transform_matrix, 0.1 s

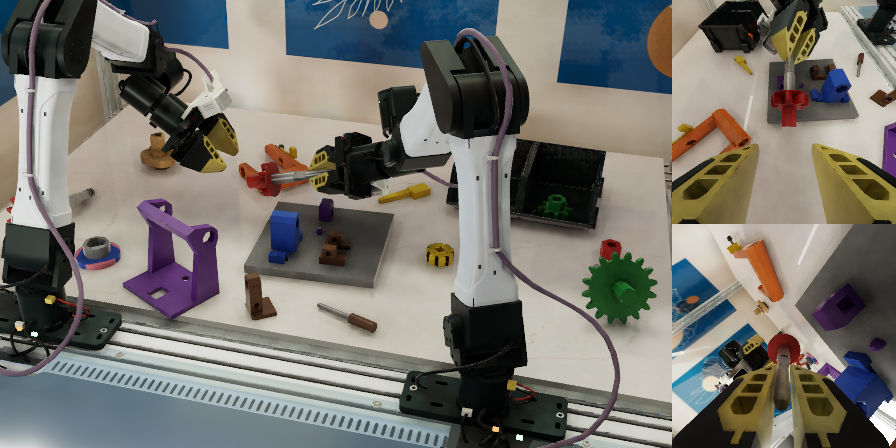R 350 16 104, 22 88 -42, -64 -20 -74, 12. L 354 171 111, 2 -81 -59, -100 -1 -1, 50. Camera -816 -344 756, 82 23 -52, 27 -96 0
right matrix: 0.740 -0.637 0.215 0.350 -0.429 -0.201 0.881 0.016 -0.518 -0.744 -0.422 0.104; gripper: 0.012
left matrix: 0.003 -1.000 0.016 0.354 -0.592 -0.015 -0.806 0.171 0.806 -0.007 -0.592 0.111; gripper: 0.050

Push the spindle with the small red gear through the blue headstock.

right matrix: 0.746 -0.635 0.198 0.352 -0.378 -0.159 0.912 0.025 -0.548 -0.756 -0.359 0.109; gripper: 0.000
left matrix: 0.005 -1.000 0.007 0.352 -0.560 -0.009 -0.829 0.163 0.829 0.000 -0.560 0.117
